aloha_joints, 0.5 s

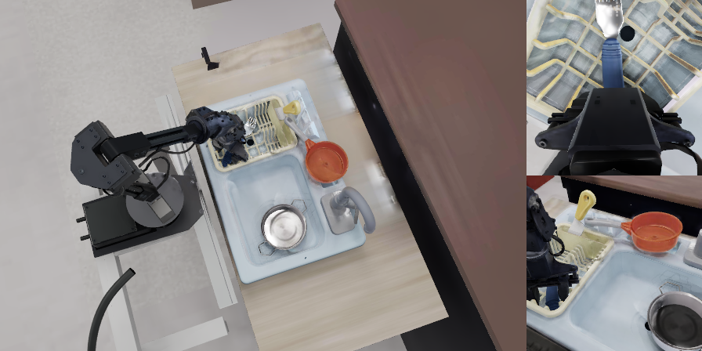R joints 20 -13 52 2 48 -18, 176 61 73, -2 -1 -100, 59 -81 -1, 34. Camera 140 -277 1036, 9 26 -96, 95 -32 0
[0.354, -0.223, 0.907, 0.039, 0.839, -0.311, 0.66]

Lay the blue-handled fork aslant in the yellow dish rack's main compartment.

[0.557, -0.462, 0.722, 0.008, 1.247, -0.090, 0.67]
